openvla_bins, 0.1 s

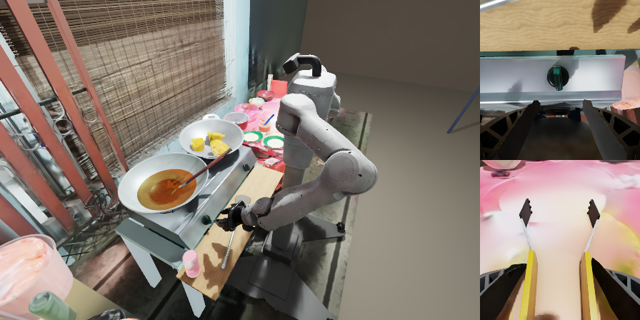R 385 -297 1802, -1 -4 100, 100 -4 0, 81. L -88 244 934, -73 21 65, -47 54 -70, 56. Camera 1103, 0 -78 -62

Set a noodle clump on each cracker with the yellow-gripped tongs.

128 129 130 128 128 128 243 128 128 128 128 128 128 172
